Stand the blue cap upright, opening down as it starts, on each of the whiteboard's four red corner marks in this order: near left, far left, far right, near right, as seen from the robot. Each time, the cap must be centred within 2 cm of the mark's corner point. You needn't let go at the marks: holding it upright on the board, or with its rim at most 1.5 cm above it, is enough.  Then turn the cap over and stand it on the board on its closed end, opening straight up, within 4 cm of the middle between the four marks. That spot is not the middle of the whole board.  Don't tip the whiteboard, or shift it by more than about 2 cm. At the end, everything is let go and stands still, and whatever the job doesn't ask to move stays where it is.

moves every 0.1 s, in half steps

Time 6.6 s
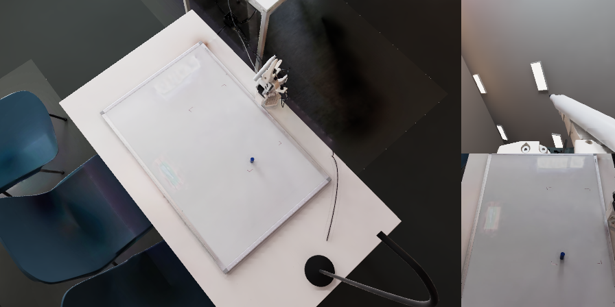C575 R550751408530409529450459424106

R495496495503496497500
R485490490511490493500
R466476474522478482495
R452466459533468475495
R438464440541456468491
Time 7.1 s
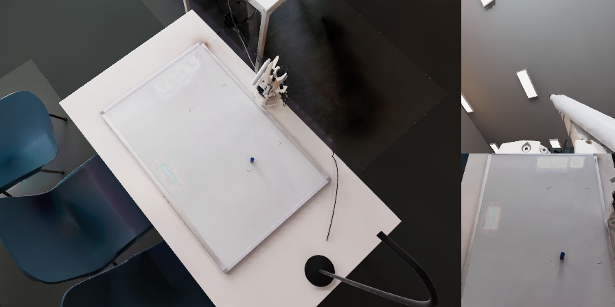C575 R544747403517403519456475414102

R428466426546450465493
R427478414549450460490
R430488407548452456493
R437502403546450457490
R442514398544452455493
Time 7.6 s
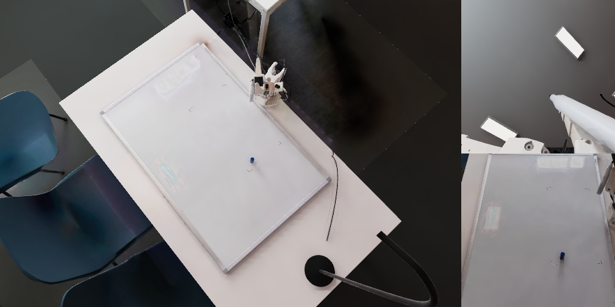C575 R525742379479406472504528404087

R451530395545452453489
R459542393547454450492
R468554395545456451490
R476564395544458449493
R488578400548460446490
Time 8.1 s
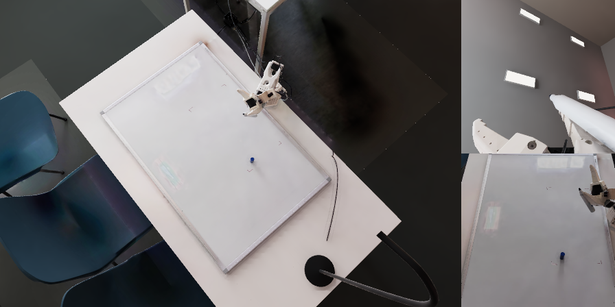C575 R515755352462442428557547433072

R497588405548464446493
R506598415550468445490
R516606421551472445493
R529612436551474445490
R534620448556480446493
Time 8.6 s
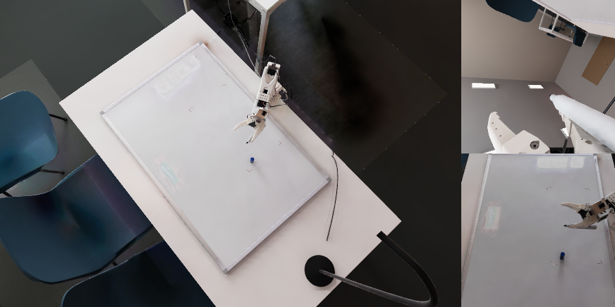C575 R517782332469500405591530471058

R542624462559484449490
R547624475559488449493
R545608492553492459491
R542594503547496467494
R528560505532498479500
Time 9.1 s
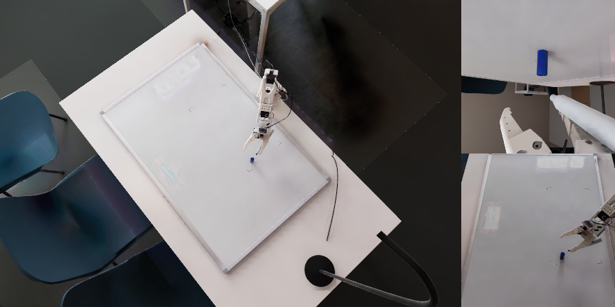C575 R527809328485551415599503485046

R518534506520498489500
R509514504509500494500
R507508502
R504504501
R504504501
R504502501
R504502501
R504502501
R504502501
R504502501
R504502501
R504502501
R504502501
R504502501
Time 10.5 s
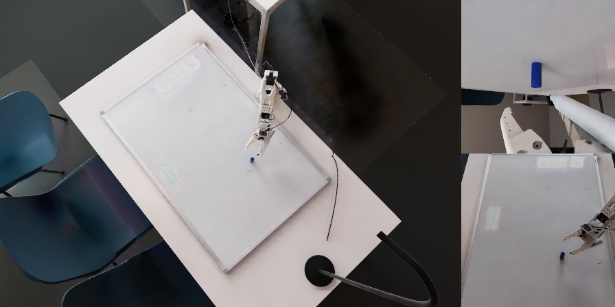C575 R529812328487556418599501485046

hold
hold
hold
hold
R491512496500504500500
R481522493500508500500
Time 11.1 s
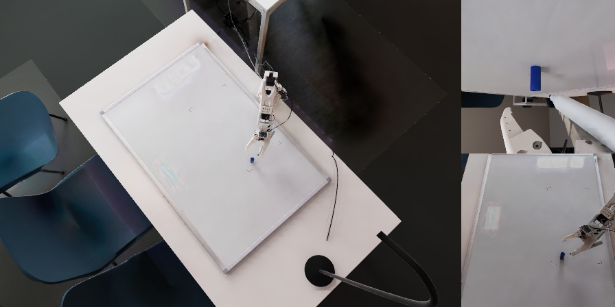C575 R529814328488557419599500485046

R480536489502506499493
R484542486500506500493
R485540490502506499488
R483534492502506499491
R482520496500506500486
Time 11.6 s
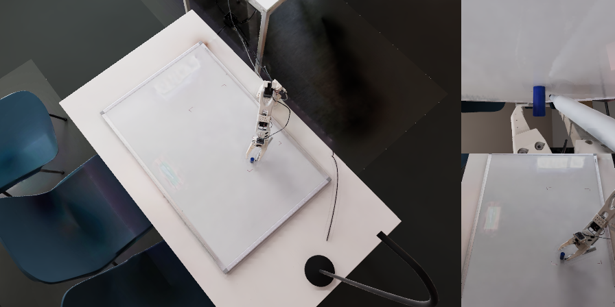C575 R527822324486557419599500483033

R486512502502506499490
R488502501500504500472
R492500500498502501476
R492500500500502500486
R492500500500502500486
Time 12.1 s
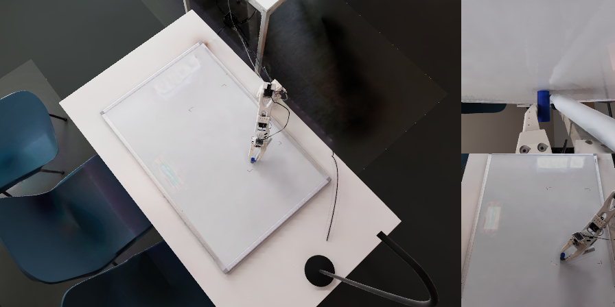C575 R526823324485558420598500482015

R492498500498502501486
R508488508500496500490
R528476511500490500490
R553472529498480501490
R579476547498470501490
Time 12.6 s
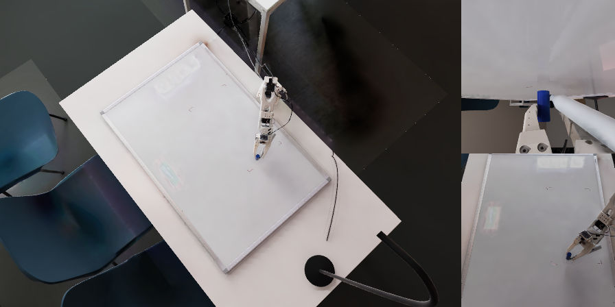C575 R531819327490557418599500488015

R590488557501462502490
R596496557498456501490
R592508556498454501490
R586514551498454501490
R557514534498468501490
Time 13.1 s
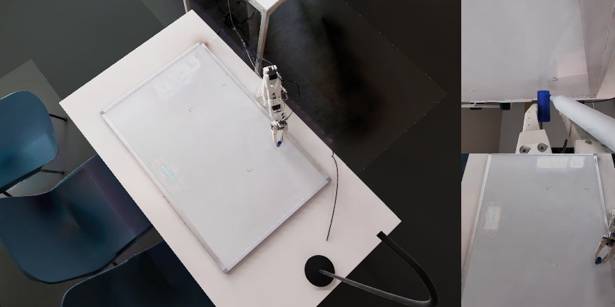C575 R556820341523558422596500527015

R530514519498482501490
R513512511501490502490
R505514511505494503490
R502508508
R498506507
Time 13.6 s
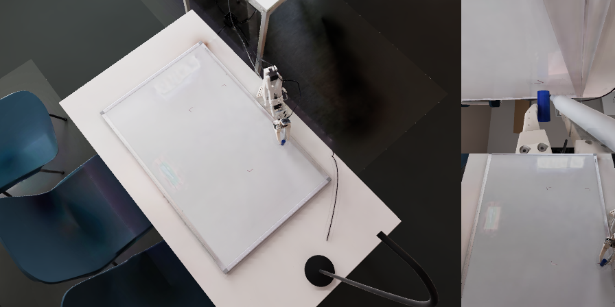C575 R560821343528556422594499533015

R498506507
R497506505
R497504505
R497504505
R497504505
R497504505
R499504504
R499504504
R499504504
R497504505
R497504505
R484492494501508502490
